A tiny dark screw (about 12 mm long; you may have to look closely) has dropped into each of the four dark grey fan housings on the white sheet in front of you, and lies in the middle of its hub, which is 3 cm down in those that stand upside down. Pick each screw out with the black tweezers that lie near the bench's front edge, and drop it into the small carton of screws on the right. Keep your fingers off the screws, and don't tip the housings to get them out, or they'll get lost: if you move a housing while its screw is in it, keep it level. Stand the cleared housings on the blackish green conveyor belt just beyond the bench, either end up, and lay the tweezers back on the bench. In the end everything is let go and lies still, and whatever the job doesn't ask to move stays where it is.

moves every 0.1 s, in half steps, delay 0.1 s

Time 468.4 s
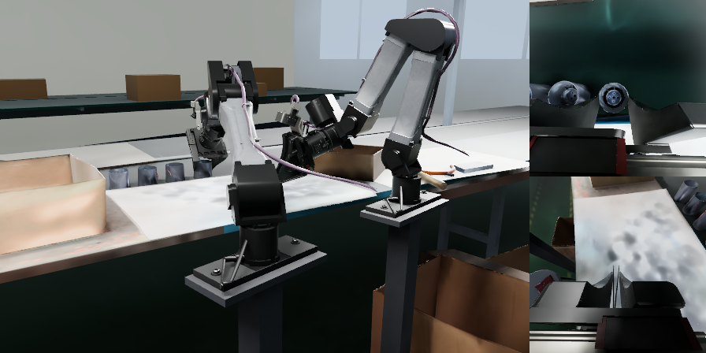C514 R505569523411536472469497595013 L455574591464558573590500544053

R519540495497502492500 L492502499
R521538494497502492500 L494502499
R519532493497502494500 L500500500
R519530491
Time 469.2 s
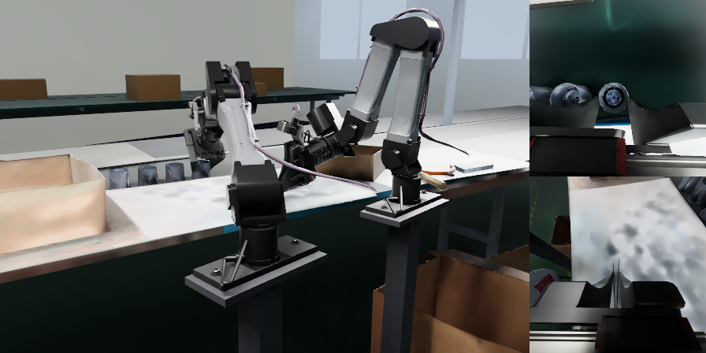C514 R506574524411536472470499595013 L453575591465557574591500542053

R519526491
R519526491
R516522489
R516520489
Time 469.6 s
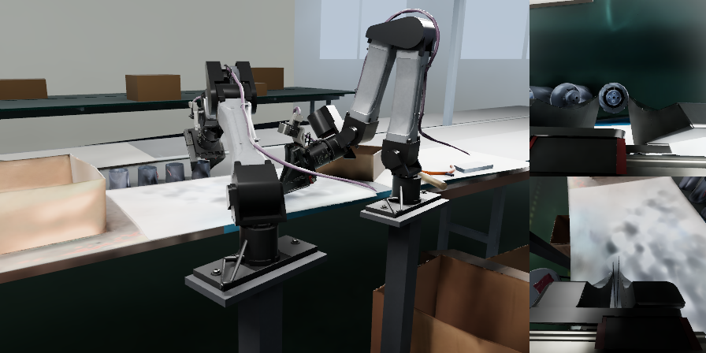C514 R507576524411536472470499595013 L453575591465557574591500542053

R516518489
R516518489
R516518489
R516518489
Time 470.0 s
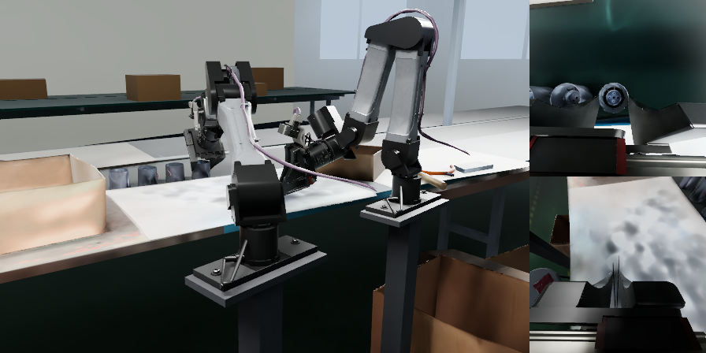C514 R507576524411537472470499595013 L453575591465557574591500542053

R513512492
R508506497
R506506499
R504504499
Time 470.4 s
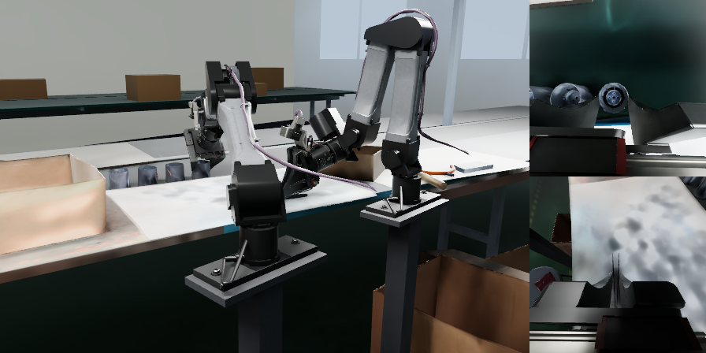C514 R508577523412537472469500595013 L453575591465557574591500542053

R502504500
hold
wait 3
R502502500500500498533 L500500500500500500519
R500502500500500498533 L498500500500500500519
